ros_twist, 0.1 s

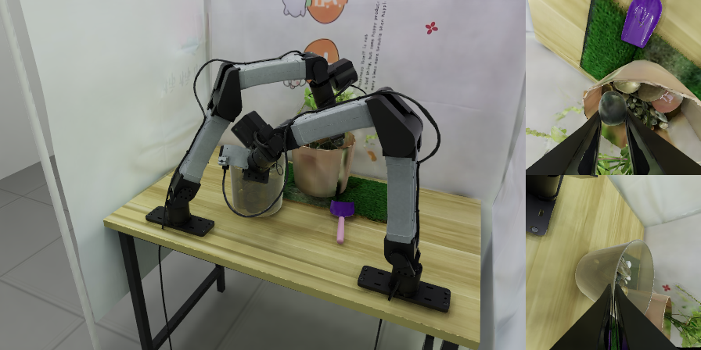R 105 136 154, 53 55 -65, 68 18 71, 7. L 342 -35 199, 33 -23 -92, -49 79 -38, 34. Camera -784 -325 676, 80 38 -47, 43 -90 0

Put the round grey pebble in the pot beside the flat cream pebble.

right_twist: {linear: {x: 0.000, y: -0.012, z: -0.019}, angular: {x: -0.23, y: -0.03, z: 0.07}}
right_gripper: {position: 0.001}
left_twist: {linear: {x: 0.019, y: -0.027, z: -0.075}, angular: {x: 0.00, y: 0.00, z: 0.00}}
left_gripper: {position: 0.028}
